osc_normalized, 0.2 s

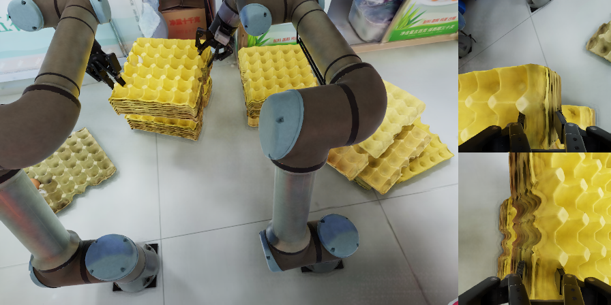R 621 22 302, -1 52 -86, 21 84 50, 40. L 543 322 290, -36 -41 -83, 19 84 -50, 40. Camera -143 -6 962, 50 -3 -87, -9 -100 -1

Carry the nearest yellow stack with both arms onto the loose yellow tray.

[0.037, 0.014, -0.024, 0.000, 0.000, 0.000, 1.00, 0.038, 0.017, -0.023, 0.000, 0.001, -0.006, 0.98]
